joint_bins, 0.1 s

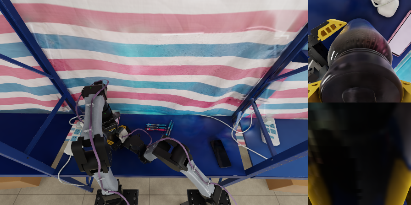R joints 59 140 71 66 0 0, 318 284 73, 52 85 -6, 85 -53 0, 93. L joints 11 103 104 -89 0 -108, 326 292 207, 3 0 -100, 88 48 3, 68. Camera -71 71 876, 62 -2 -78, 0 -100 3

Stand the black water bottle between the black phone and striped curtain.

128 128 128 128 128 128 254 128 129 128 128 128 129 153
